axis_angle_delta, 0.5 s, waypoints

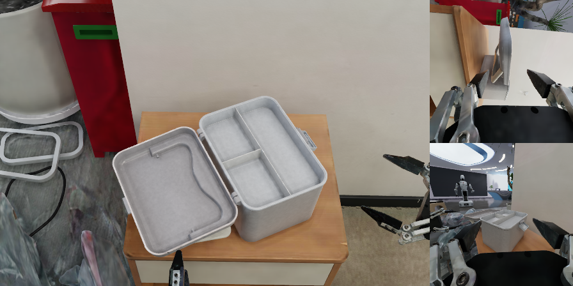R 704 -67 630, 50 86 3, 86 -50 7, 101. L 605 226 548, 100 -3 1, -1 9 100, 74. Camera 301 195 1263, 60 -3 -80, -2 -100 2

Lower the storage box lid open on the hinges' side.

right position: 0.0 0.0 0.0; gripper: 10.1
left position: -1.6 -0.1 1.1; rotation: 0.51 -0.27 0.82 0.4; gripper: 7.5
